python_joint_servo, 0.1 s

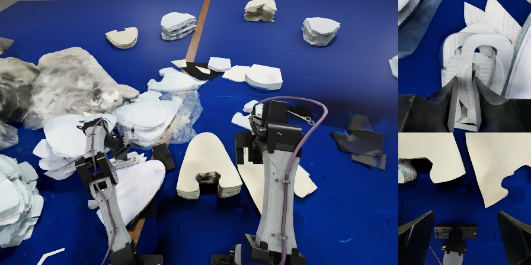R joints -10 86 109 -87 -5 -9, 273 -233 313, 45 -1 -89, 0 -100 0, 87. L joints 23 150 139 -82 27 88, 464 336 31, 12 -44 -89, -91 -41 8, 21. Camera -49 -56 873, 62 1 -78, 0 -100 -1
right.servo_j([-0.181, 1.497, 1.909, -1.524, -0.079, -0.162])
right.gripper.move(0.087)
left.servo_j([0.395, 2.619, 2.421, -1.438, 0.472, 1.542])
left.gripper.move(0.021)

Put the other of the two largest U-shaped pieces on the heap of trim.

left.servo_j([0.393, 2.597, 2.425, -1.408, 0.486, 1.569])
left.gripper.move(0.000)
